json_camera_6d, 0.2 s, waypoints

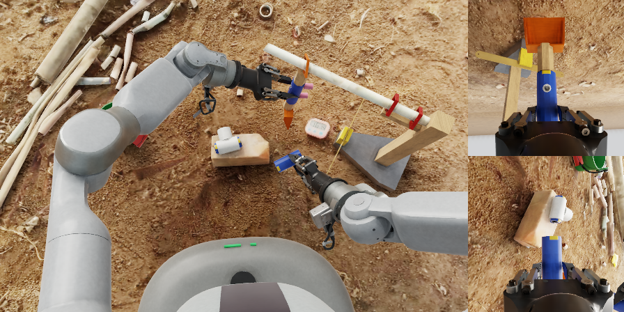R 155 13 1052, -37 -38 85, -42 -75 -52, 32. L 159 -170 1044, 89 14 43, 3 -97 24, 32. Camera 1255, 0 -26 -97
{"right": {"position": [0.155, 0.013, 1.052], "rotation": [-0.831, 0.544, -0.118, -0.417, -0.749, -0.516], "gripper": 0.032}, "left": {"position": [0.159, -0.170, 1.044], "rotation": [-0.450, 0.203, 0.870, 0.033, -0.969, 0.243], "gripper": 0.032}}

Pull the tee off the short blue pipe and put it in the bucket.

{"right": {"position": [0.154, 0.012, 1.051], "rotation": [-0.833, 0.541, -0.121, -0.412, -0.750, -0.518], "gripper": 0.000}, "left": {"position": [0.186, -0.156, 1.042], "rotation": [-0.437, 0.183, 0.881, 0.060, -0.971, 0.231], "gripper": 0.000}}
